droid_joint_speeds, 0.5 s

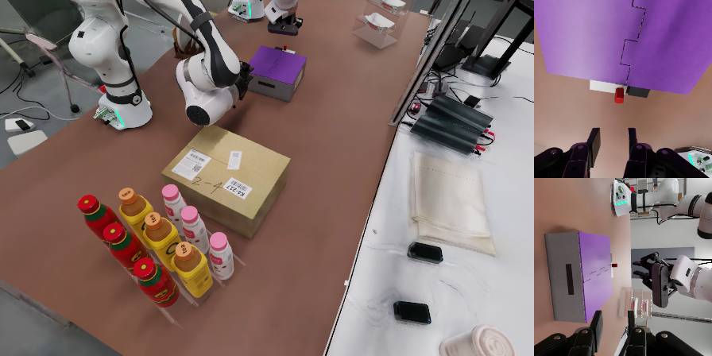R joints 21 9 -28 -140 77 91 121, 422 -313 231, -9 97 -20, -1 20 98, 30. L joints -50 41 -8 -69 17 76 16, 393 88 204, -14 56 -82, -96 -27 -2, 30. Camera 846 -1122 841, -22 55 -80, 90 44 6

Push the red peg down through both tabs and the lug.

[0.00, 0.00, 0.00, 0.00, 0.00, 0.00, 0.00, 0.65, -0.01, 0.01, 0.02, 0.01, -0.01, 0.00, 0.00, 0.64]
